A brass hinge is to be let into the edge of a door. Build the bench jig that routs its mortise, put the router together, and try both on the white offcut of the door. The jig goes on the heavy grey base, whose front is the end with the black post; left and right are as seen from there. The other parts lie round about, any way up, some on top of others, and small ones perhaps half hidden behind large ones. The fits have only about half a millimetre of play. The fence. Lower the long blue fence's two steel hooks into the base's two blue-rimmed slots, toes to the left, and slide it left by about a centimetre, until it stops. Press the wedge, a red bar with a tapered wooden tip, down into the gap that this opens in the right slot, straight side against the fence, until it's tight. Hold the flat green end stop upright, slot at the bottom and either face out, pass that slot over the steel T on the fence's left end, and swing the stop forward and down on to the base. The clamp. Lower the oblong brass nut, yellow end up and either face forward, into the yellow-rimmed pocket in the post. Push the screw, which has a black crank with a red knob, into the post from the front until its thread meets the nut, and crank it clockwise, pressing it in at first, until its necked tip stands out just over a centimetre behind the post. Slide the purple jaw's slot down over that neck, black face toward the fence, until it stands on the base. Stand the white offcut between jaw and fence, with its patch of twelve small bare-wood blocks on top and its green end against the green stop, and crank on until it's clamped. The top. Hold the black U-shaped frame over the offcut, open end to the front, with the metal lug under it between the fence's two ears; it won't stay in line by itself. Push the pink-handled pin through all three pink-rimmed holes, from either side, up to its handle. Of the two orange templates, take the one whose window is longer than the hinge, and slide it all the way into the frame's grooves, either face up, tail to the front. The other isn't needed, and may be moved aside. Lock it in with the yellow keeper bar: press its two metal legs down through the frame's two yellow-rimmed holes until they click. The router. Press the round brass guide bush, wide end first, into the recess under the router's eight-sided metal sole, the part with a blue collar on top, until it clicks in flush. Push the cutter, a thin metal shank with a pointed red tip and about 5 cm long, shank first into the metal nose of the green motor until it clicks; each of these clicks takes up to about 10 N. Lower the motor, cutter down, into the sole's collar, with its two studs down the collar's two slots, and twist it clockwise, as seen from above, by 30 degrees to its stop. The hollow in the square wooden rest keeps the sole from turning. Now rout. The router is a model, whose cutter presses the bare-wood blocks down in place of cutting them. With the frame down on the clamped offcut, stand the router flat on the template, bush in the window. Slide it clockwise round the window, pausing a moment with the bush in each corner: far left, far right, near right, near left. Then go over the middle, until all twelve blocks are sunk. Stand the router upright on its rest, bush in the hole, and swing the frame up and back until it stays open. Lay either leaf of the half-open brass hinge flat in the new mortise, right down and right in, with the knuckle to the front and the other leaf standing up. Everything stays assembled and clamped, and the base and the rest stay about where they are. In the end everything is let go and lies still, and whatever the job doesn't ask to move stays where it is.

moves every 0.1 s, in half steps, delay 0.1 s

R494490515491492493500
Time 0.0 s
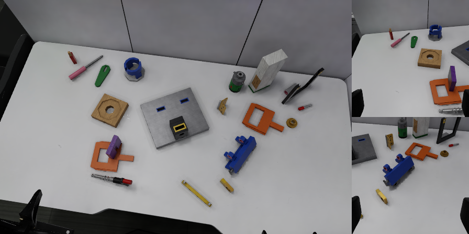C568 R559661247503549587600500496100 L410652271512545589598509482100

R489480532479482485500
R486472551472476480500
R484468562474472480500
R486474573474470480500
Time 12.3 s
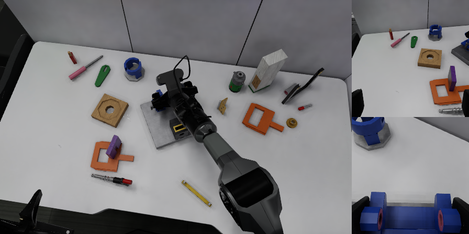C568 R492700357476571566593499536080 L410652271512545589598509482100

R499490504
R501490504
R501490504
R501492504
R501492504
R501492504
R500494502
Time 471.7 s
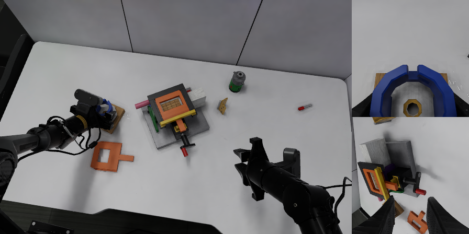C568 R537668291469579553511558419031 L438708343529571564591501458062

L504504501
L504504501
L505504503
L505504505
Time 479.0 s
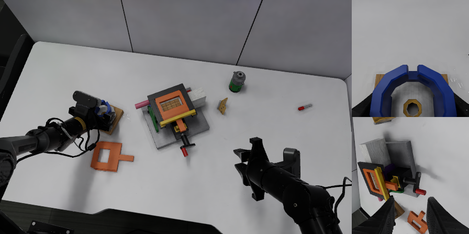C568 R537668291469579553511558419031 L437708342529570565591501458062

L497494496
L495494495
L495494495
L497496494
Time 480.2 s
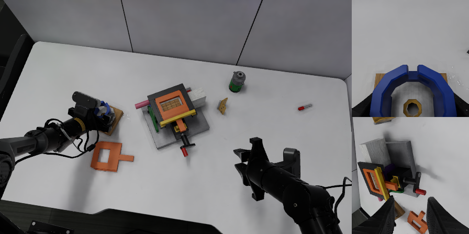C568 R537668291469579553511558419031 L437708341529571565591501458062

L500498500
L497498496
L497500496
L497504496
L498506500
L498504502
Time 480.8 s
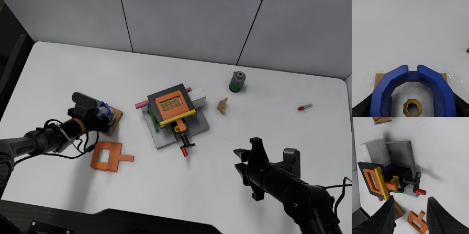C568 R537668291469579553511558419031 L437708340529571564591501458062

L498504500
hold
L502504498
L504504497
L504504499
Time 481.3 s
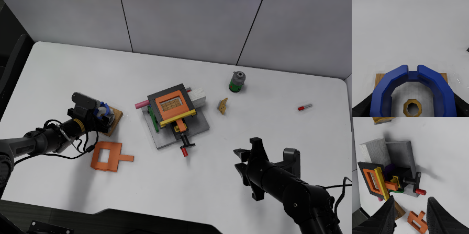C568 R537668291469579553511558419031 L436708340529571565591502458062

L506504501
L505504503
L503504504
L501502504
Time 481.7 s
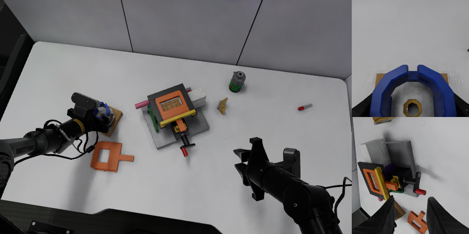C568 R537668291469579553511558419031 L436708340529571565591502458062

L500502502
L502504502
L502506502
L504506501
L502508502
L504508501
L504506501
L502506502
L502506502
L502506502
L502506502
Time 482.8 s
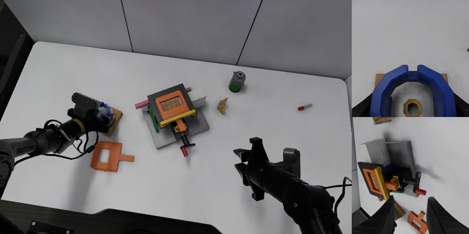C568 R537668291469579553511558419031 L436708340529570565591502458062

L502506500
L500500500
hold
hold
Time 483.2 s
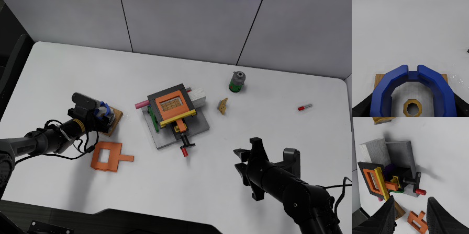C568 R537668291469579553511558419031 L437709340529570565591501458062

hold
L500498498
L498494498
L498494498
L497494496
L497494494
L495494495
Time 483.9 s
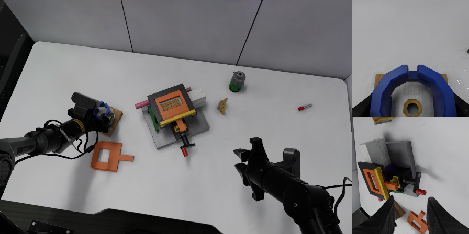C568 R537668291469579553511558419031 L437708340530570565591501458062

L497494494
L497496494
L497494494
L497494494
L497496496
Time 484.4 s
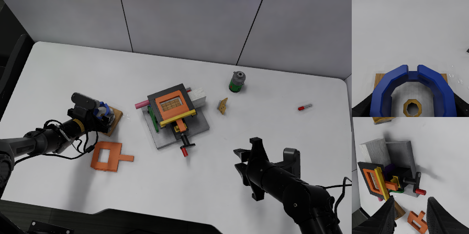C568 R537668291469579553511558419031 L436708340529570565591501458062

L498496498
hold
hold
hold
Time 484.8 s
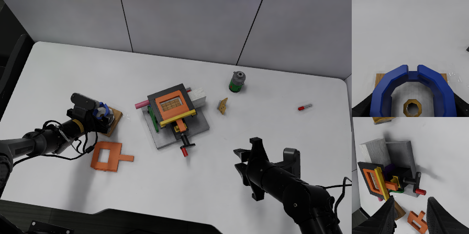C568 R537668291469579553511558419031 L436708340529570565591501458062

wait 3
L500500498
L497500496
L497502496
L500506498
L500504500
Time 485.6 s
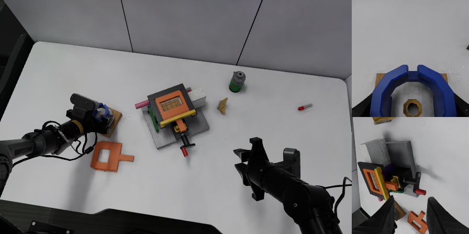C568 R537668291469579553511558419031 L436708339529571565591501458062

L502504500
L504504501
L506504501
L507504503
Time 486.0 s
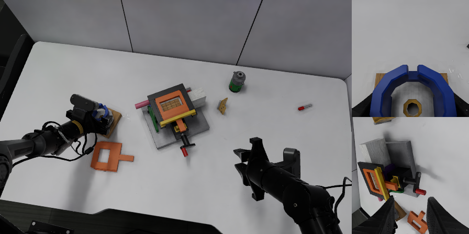C568 R537668291469579553511558419031 L436708339528571564591502458062

L505502505
L503502506
L501502506
L503502504
L503502504
L505502503
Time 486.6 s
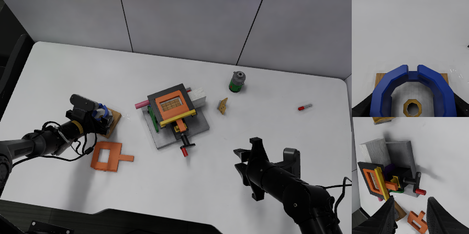C568 R537668291469579553511558419031 L435708339528571565591502458062

L506502501
L507504503
L507506503
L505506503
L505506503
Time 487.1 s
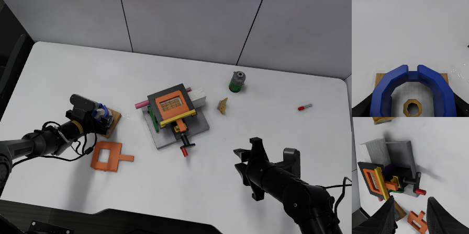C568 R537668291469579553511558419031 L435708339528571565591502458062

L507506503
L507506503
L507506503
L505506503
L502506502
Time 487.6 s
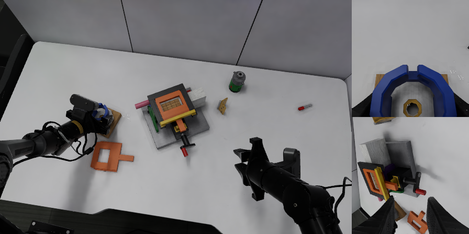C568 R537668291469579553511558419031 L436708339529570565591502458062

L500500500
hold
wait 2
L500496500
L500492500
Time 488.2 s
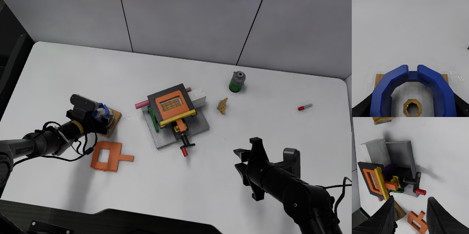C568 R537668291469579553511558419031 L436709339529570565591501458062

L500492500494500503490
L500490498489500506490
L497490496485500507490
L497492494483500509490
